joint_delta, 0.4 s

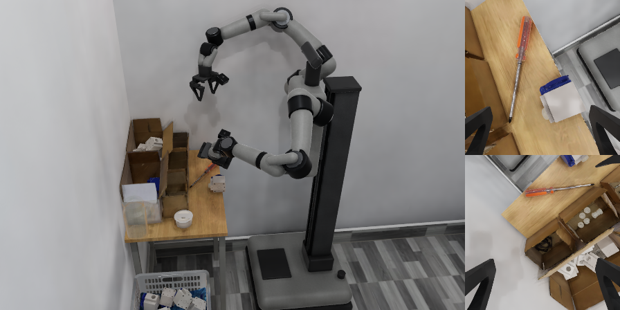R joints -132 31 -124 -74 43 -39 -68, 396 -147 380, -1 5 -100, 68 74 3, 89. L joints -33 60 -47 -127 -1 9 -60, 376 27 157, -5 -59 -80, -87 42 -26, 89. Camera 489 1576 1247, -10 -82 -56, -99 12 0

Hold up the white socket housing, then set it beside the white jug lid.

L445416391544556721596500
